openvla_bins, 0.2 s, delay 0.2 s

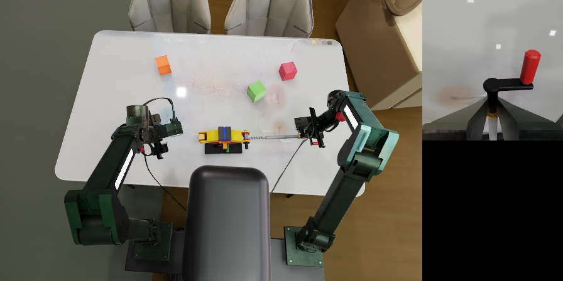R 378 -19 941, -35 43 83, 2 89 -45, 12. L -182 -22 858, 20 -4 98, -25 -97 1, 63. Camera 949, -1 -34 -94

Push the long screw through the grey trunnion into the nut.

124 128 127 128 128 128 0 128 128 128 128 128 128 166
